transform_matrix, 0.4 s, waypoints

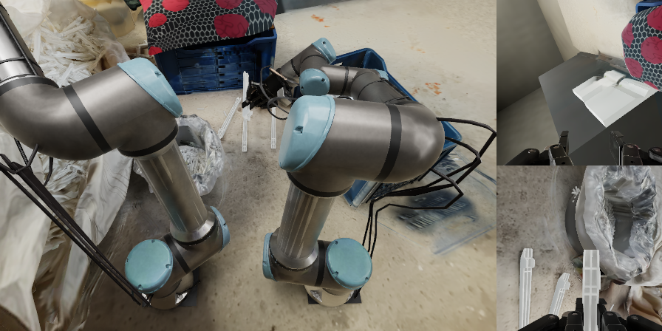R 531 -3 191, 0 71 -71, 0 71 71, 17. L 731 280 709, 70 -69 -17, 26 47 -84, 49. Camera -172 16 934, 53 -2 -85, -2 -100 1
right matrix: -1.000 0.005 -0.003 0.531 0.001 0.706 0.709 -0.003 0.006 0.709 -0.706 0.191; gripper: 0.017
left matrix: -0.665 0.261 0.699 0.731 -0.546 0.469 -0.694 0.280 -0.510 -0.844 -0.170 0.709; gripper: 0.049

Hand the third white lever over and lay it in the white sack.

right matrix: -1.000 0.004 -0.003 0.531 0.001 0.705 0.709 -0.003 0.005 0.709 -0.705 0.192; gripper: 0.001
left matrix: -0.767 0.140 0.627 0.753 -0.490 0.503 -0.712 0.231 -0.415 -0.853 -0.317 0.589; gripper: 0.050
